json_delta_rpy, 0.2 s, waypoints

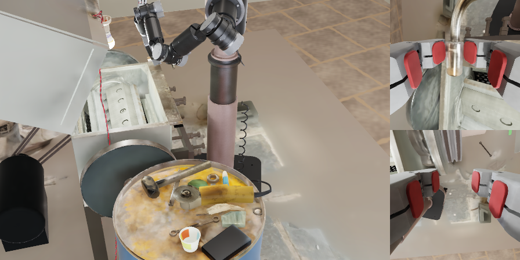R 477 -311 241, 13 4 -99, 21 -98 -1, 64. L 355 -74 139, -6 -56 -83, -34 79 -51, 24. Base. Head 14 58. Camera -84 2101 1378, 9 -79 -61, -99 -11 0

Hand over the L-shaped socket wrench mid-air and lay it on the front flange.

{"right": {"position": {"x": -0.1, "y": 0.1, "z": 0.2}}, "left": {"position": {"x": -6.3, "y": 17.6, "z": 4.1}, "rotation": {"roll": 4.9, "pitch": -5.0, "yaw": -10.0}}, "base": {"forward": 0.1, "left": 0.3, "turn_left": 0.0}, "head": {"pan": -0.1, "tilt": 0.1}}
